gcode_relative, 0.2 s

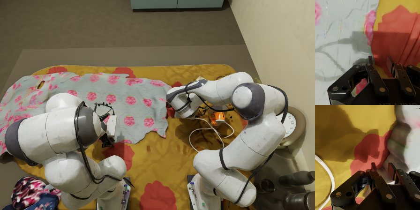R 499 -105 41, 30 39 -87, -6 92 39, 31. L 259 280 28, -16 -27 -95, -99 -3 17, 36. Camera -102 13 1099, 50 -2 -86, -3 -100 0

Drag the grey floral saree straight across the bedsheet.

T1 G91 G1 X-2.8 Y-3.2 Z29.4 A-2.7 B0.5 C0.4 S31.4
T2 G91 G1 X4.0 Y2.9 Z36.6 A0.2 B-1.1 C0.5 S35.2
